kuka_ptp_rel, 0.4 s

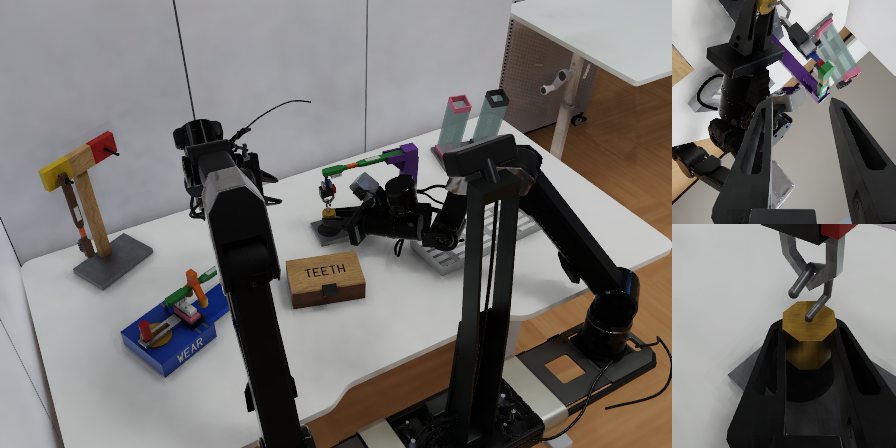R joints 39 133 -56 -67 -2 -1, 441 16 44, 79 58 -20, 59 -81 0, 26. L joints -8 112 -104 45 -44 -81, 401 151 187, 30 -75 -59, 73 -23 65, 35. Camera -504 504 922, 68 -36 -65, -48 -88 -1

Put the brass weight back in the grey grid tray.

R: PTP_REL {A1 2.66, A2 -0.64, A3 -1.21, A4 1.72, A5 -7.96, A6 1.50}
R: GRIP(15.6)
L: GRIP(36.5)
